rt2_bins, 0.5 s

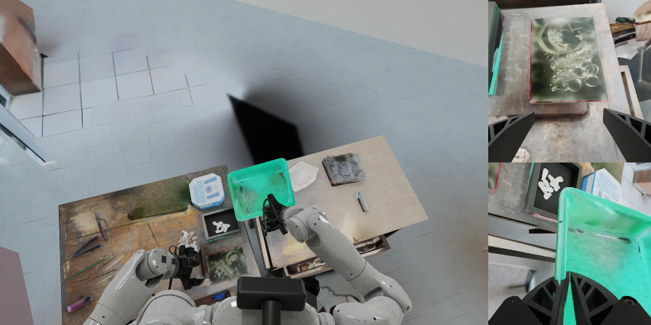R 397 -28 169, 42 43 -79, 69 41 59, 2. L 197 205 57, 13 -48 -87, -96 -27 0, 79. Camera -2 55 1241, 48 1 -88, 5 -100 2

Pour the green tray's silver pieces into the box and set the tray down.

0 130 122 130 136 142 128 255 128 128 128 128 128 128 33
